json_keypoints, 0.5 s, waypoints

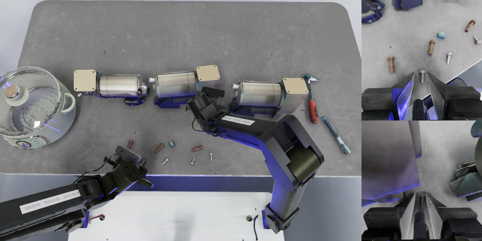R 381 -127 12, 62 -15 -77, -23 -97 1, 21. L 172 123 30, 55 -30 -78, -49 -87 -2, 29. Camera 9 -13 861, 35 0 -94, 0 -100 0
{"right": {"points": [306.3, -108.9, 103.9, 385.6, -107.3, 11.6, 376.1, -147.2, 11.9]}, "left": {"points": [106.0, 159.0, 123.3, 160.2, 101.8, 29.5, 184.3, 144.4, 30.3]}}

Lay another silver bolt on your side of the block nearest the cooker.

{"right": {"points": [306.4, -109.0, 104.0, 385.6, -107.2, 11.6, 376.2, -147.3, 11.9]}, "left": {"points": [115.9, 154.8, 101.6, 167.0, 93.5, 8.7, 193.4, 134.0, 9.2]}}
